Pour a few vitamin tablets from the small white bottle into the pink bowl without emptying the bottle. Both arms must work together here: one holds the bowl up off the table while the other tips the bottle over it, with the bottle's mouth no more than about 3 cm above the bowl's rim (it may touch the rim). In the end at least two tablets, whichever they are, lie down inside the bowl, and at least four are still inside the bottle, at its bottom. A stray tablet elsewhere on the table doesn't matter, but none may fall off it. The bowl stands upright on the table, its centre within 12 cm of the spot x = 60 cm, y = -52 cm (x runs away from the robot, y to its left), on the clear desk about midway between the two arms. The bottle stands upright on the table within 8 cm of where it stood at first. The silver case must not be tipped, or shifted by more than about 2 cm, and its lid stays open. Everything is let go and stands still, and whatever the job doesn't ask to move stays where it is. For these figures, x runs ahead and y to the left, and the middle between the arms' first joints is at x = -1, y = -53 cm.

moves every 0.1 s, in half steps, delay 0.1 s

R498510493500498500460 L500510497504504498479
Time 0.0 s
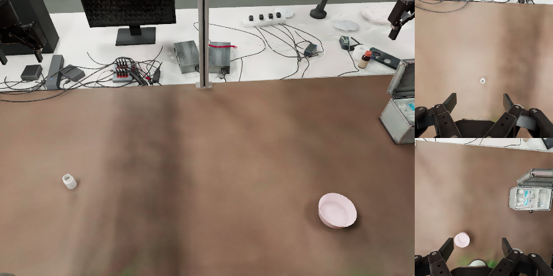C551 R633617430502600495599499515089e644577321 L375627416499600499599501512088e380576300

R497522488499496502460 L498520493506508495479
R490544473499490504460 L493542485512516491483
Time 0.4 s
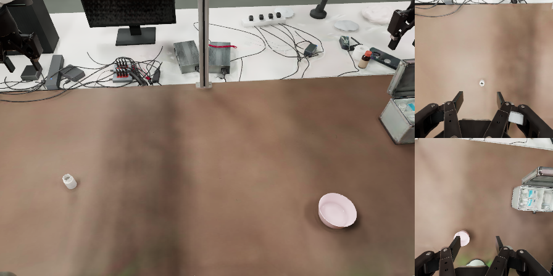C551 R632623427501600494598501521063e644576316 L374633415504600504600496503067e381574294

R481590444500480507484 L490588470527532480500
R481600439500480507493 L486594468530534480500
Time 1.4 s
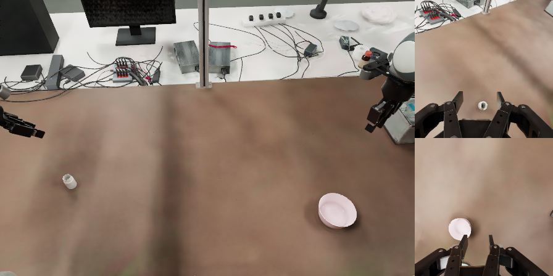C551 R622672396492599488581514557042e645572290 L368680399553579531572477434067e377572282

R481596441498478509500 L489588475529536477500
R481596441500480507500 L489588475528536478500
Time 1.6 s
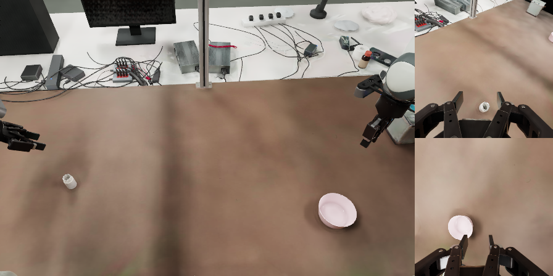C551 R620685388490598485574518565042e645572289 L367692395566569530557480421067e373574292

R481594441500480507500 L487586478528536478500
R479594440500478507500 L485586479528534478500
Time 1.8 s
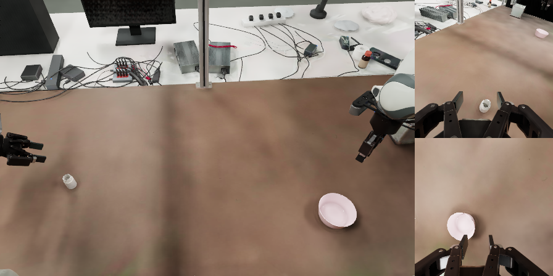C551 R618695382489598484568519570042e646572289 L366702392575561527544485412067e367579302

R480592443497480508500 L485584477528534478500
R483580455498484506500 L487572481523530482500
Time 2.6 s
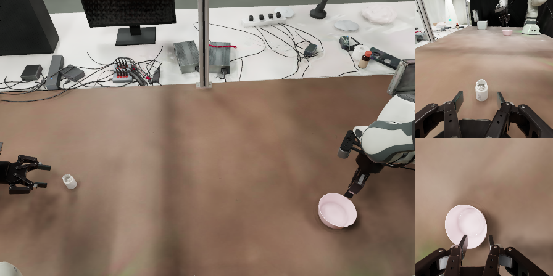C551 R614716369486597480555524580042e644572296 L363722386589542515517500401067e353596323

hold
hold
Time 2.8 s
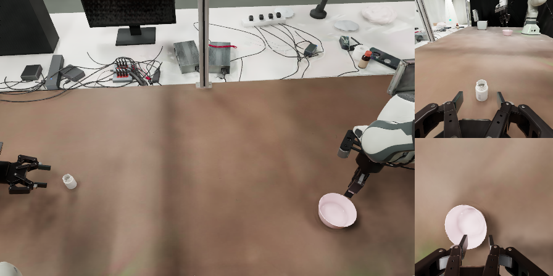C551 R614716369486597480555524580042e644572296 L363721386589542515517500401067e353596323

R500510500 L509506502
R500520503 L516514502
R504538505 L534530505
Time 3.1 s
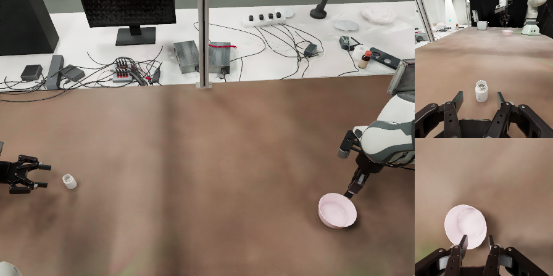C551 R614717369486597480555524580042e644573297 L364722386589542515517499401067e353596323

R502550507 L544542508
R502550504 L548546508
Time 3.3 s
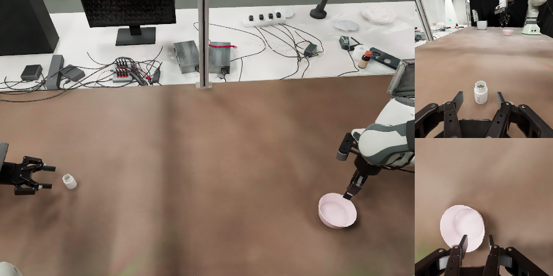C551 R614721369486597480555524580042e643573302 L368725386590542515517499401067e353597324

R497546500 L541542508e492514511
R494534498 L531532508e486512505
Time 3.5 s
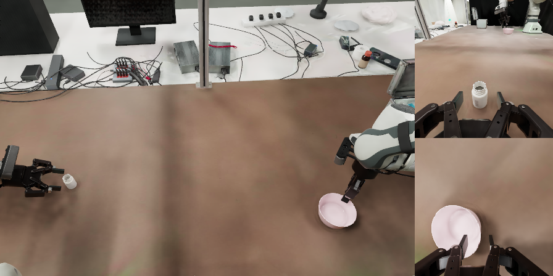C551 R615727369486597480555524580042e642574307 L373729387590542515517499401067e354599326

R494532495 L525530506
R495522496500498500480 L519522504502500501480
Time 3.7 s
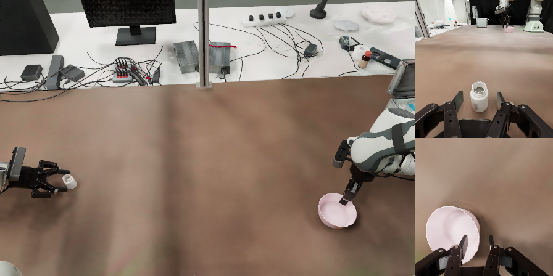C551 R614731369486597480555524580042e640575312 L377733388589542515517499401067e353601327

R495516496502498501480 L516518505502500501480
R496506499502500501461 L506508502500500500460
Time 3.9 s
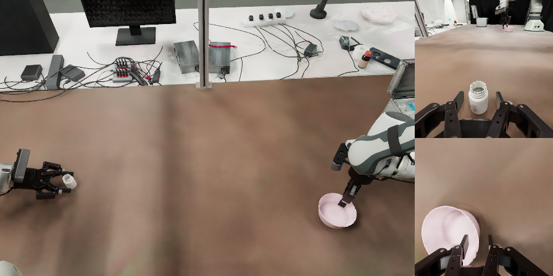C551 R614733369487597480555524580035e640575313 L378735388589542515517500401059e353601328

R497502500500500500470 L500504500500500500460e485502494
R497500500500500500479 L499502502500500500460e486500492
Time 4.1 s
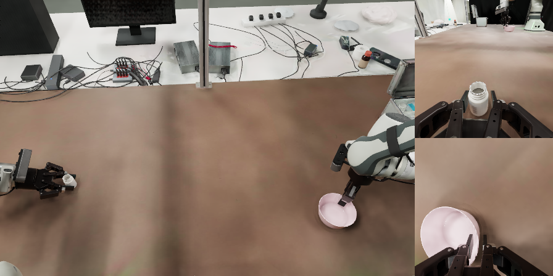C551 R614733369486597480555524580017e640575314 L379735388589542515517500401040e352601328

R497500500500500500488 L497502500500500500465
R498500499500500500495 L500502500500500500466
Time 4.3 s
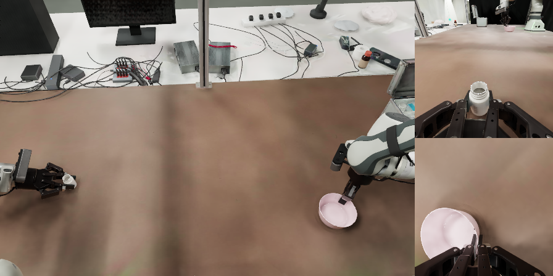C551 R613733369486597480555524580006e640575314 L379735388589542515517500401034e351602327

R501500498500500500495 L503502500500500500466
R501500498500500500495 L500502500500500500466
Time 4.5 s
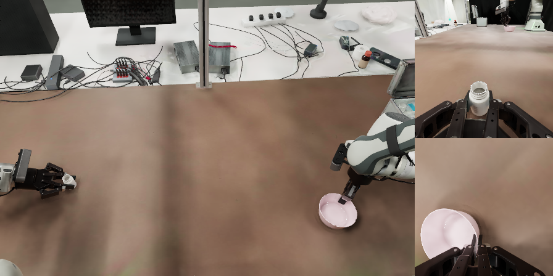C551 R613733369486597480555524580005e640575314 L379735388589542515517500401034e351602327

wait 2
R501490498 L500488500
R501478498 L500474500
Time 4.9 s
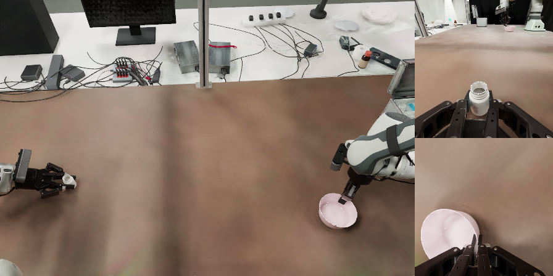C551 R613733369486597480555524580005e640575313 L379735388589542515517500401034e351601327

R501454498 L498446499
R500436500 L498430496
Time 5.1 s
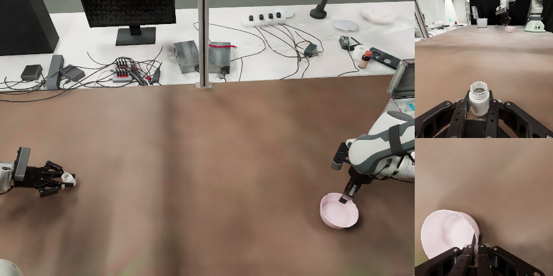C551 R613729369486597480555524580005e641574309 L379730389589542516517500402034e352598324

R501444498 L501442496
R502464497 L501462496e502474470
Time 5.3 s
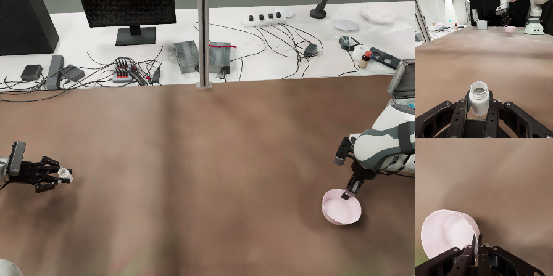C551 R613722369485597481555524580005e643573303 L378722389589542516517500402034e354594321

R501488498 L502488497e493492485
R500496500 L498496499
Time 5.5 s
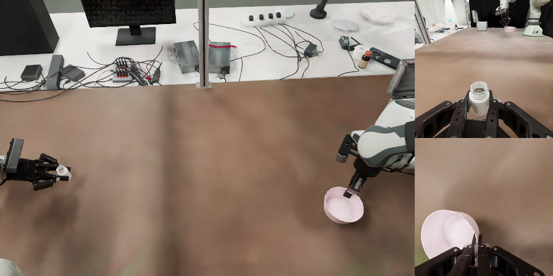C551 R614721369486597480555524580005e643573301 L379721388589542515517500401034e354593319

hold
hold
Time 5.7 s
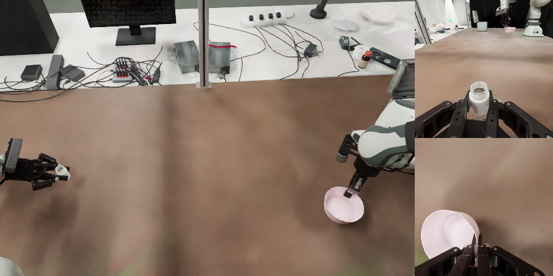C551 R614721369486597480555524580005e643573300 L378720388590542516517500402034e353593319

hold
hold
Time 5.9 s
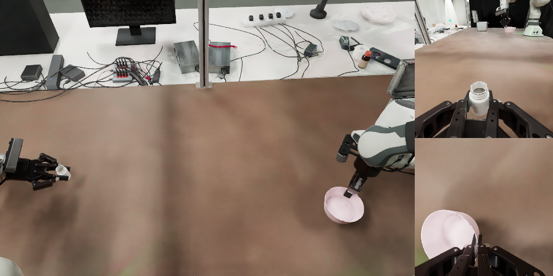C551 R614721369486597480555524580005e643573300 L379721388589542515517500401034e353593319

hold
R487498508 L513498502497498500490
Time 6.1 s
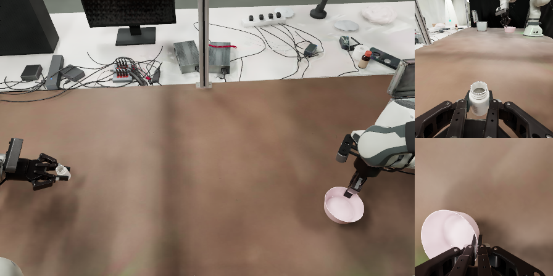C551 R614721369486597480555524580005e643573300 L379721388589542515517500401034e354592319

R475498517500502500496 L525496506492496501490
R449498532500506500496 L552492513483492500490
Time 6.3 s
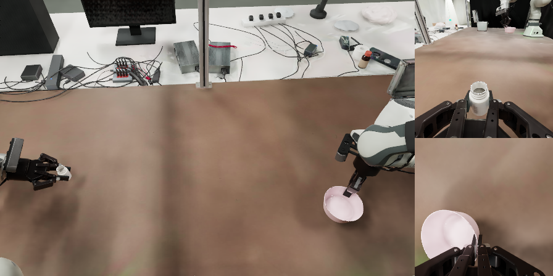C551 R612720370486597481555524580005e643573301 L380720388589542515518498402034e354592319

R432500542500508500496 L569490518477488498490
R407500556500508500496 L591486525471484499490
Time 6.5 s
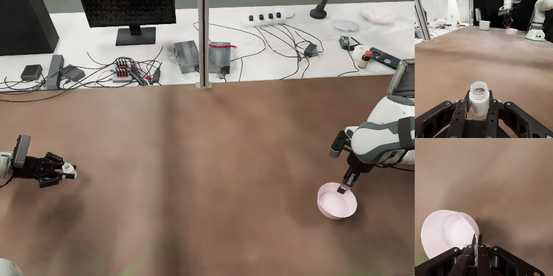C551 R605720374485597481558524578005e641574306 L388719390589543515522488403034e358590318

R394502564500510500496 L603484528466480500490
R385502572499510502496 L615480530464480498490
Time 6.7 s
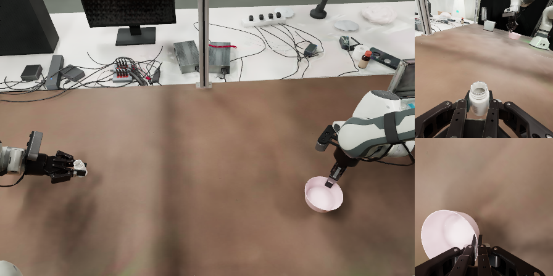C551 R597719379485597482560524577005e638575310 L396718392588544515527478406034e362589318

R390502573497510500496 L613482528464480498490
R392500572498512499496 L609484530464482498490
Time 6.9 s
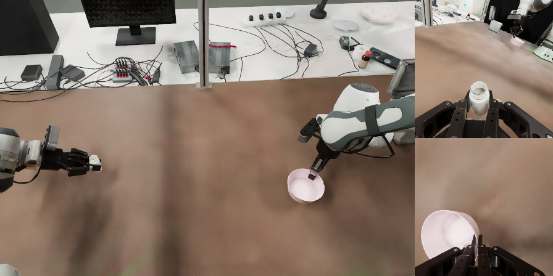C551 R582720388484597482563524574005e633578320 L412716396587546515535462414034e368586317

R391498571498512499496 L611482532464482498490
R388498569500510500496 L612480533462480497490
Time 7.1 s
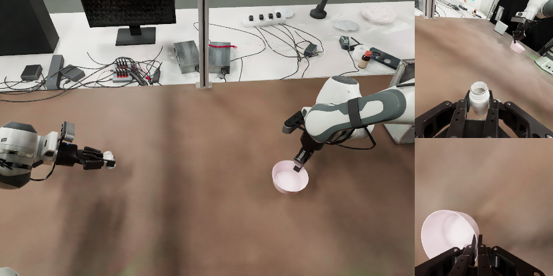C551 R573719394483597483566524571005e630581325 L421714398587547515539453421034e372586317

R389500570500510500496 L611482532462480497490
R388500572500510500496 L610480533464480498490
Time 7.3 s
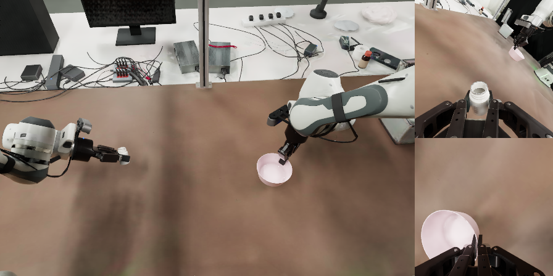C551 R558719403482597484569524568005e625586333 L436711402586549514545439435034e377586318

R389500570498510499496 L611482534464480498490
R390498573498510499496 L612486533462480497490
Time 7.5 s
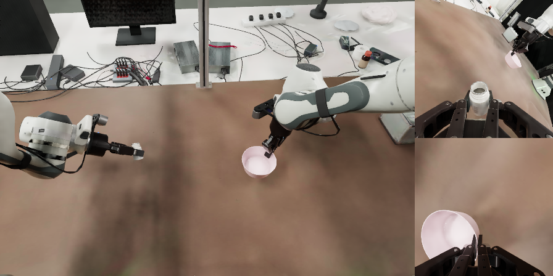C551 R550719408482597484571524566005e621591338 L445710404586550514548433444034e380586318

R390500573498510499496 L612486533462482497490
R392500570498510499496 L611484534462482497490
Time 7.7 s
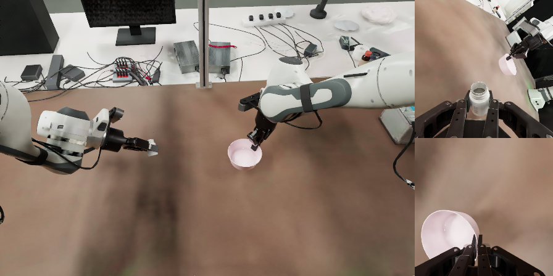C551 R535718417481597485574524562005e614599344 L460708408585551512551423462034e385587321

R396500568498510499496 L613482536462482497490
R416500557500508500496 L611486534464482498490
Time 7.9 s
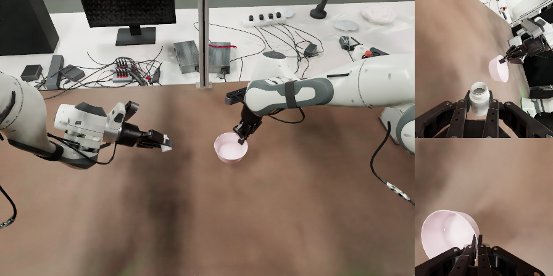C551 R527718422481597485576524560005e610606348 L469706410585551511552419473034e388589323

R431502546500506500496 L608486535464482498490
R459502529 L593488529468484499490
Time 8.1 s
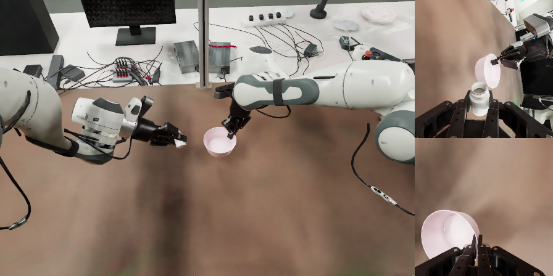C551 R518718428480597486578524558005e605614351 L481704413585552510553416488034e392592325

R474500518498502499496 L578490525474486498490
R490500507 L549496518483490500490
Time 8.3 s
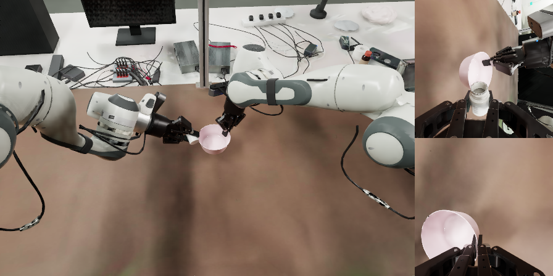C551 R514718430480597486579524557005e603619353 L491702416584553509553415501034e396594327

R495502504 L534498515490496500490
R498504499 L514498508
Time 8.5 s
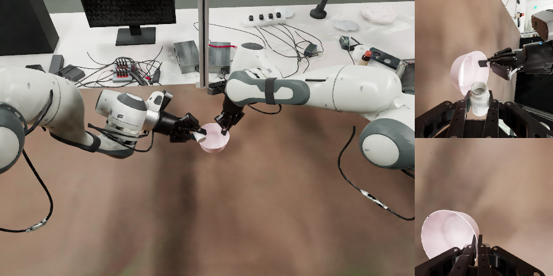C551 R514718431480597485579524557005e602621353 L496702417584553509553415507034e398596329

L505500504
hold
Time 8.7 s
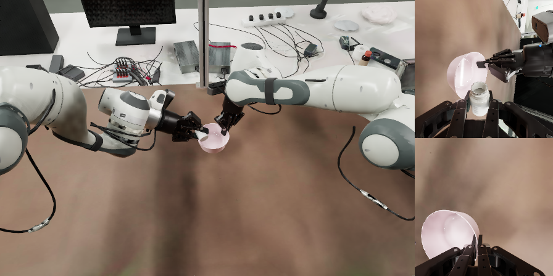C551 R514718431481597485579524557005e602621353 L497702418584553508553415508034e398597329

hold
L502502501494496498490
L504504501490494500490
